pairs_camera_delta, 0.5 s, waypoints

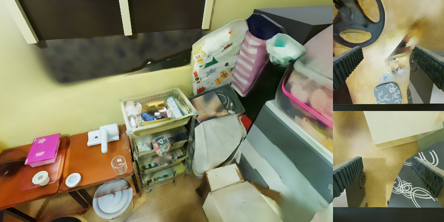R 441 639 570, 2 58 82, 100 -2 -1, 76. L -436 742 530, -1 58 81, 100 -2 3, 76. Base. Head 0 42. Camera 665, 1 -74 -67

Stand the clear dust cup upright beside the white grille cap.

R: position x=+0 y=+0 z=+0 | L: position x=+0 y=+0 z=+0 | base forward=+25 left=+2 turn_left=-1.3
